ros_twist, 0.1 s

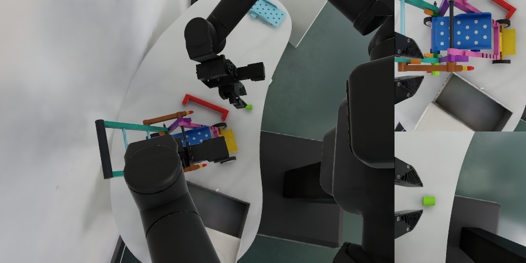R 238 -199 80, -47 -9 -88, -19 98 0, 37. L 403 110 278, 0 0 -100, -43 90 0, 27. Camera 329 160 963, 5 -23 -97, -98 -21 0

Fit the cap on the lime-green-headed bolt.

right_twist: {linear: {x: -0.004, y: -0.007, z: -0.034}, angular: {x: 0.00, y: 0.00, z: 0.00}}
right_gripper: {position: 0.038}
left_twist: {linear: {x: 0.000, y: 0.000, z: 0.000}, angular: {x: 0.00, y: 0.00, z: 0.00}}
left_gripper: {position: 0.028}
